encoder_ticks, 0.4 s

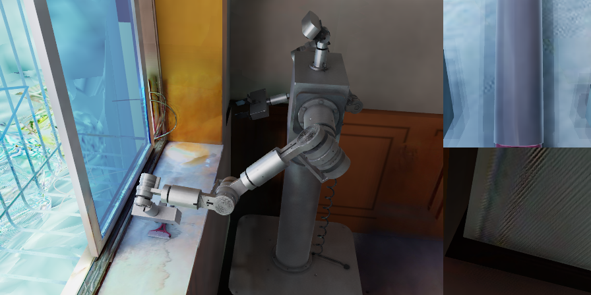R joints 60 -85 73 118 -47 -26 -152, 315 -417 99, 93 -2 -36, 10 -95 30, 82. L joints -137 -84 102 -46 -48 91 88, 511 314 23, -3 -58 -81, -100 6 0, 50. Camera 152 1369 1094, 11 -82 -56, -99 -14 0
2725,1081,2874,3396,1511,1751,317,82,493,1092,3209,1519,1500,3081,3047,50

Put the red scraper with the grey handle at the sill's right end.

2725,1081,2874,3396,1511,1751,317,82,491,1091,3210,1526,1499,3081,3054,10
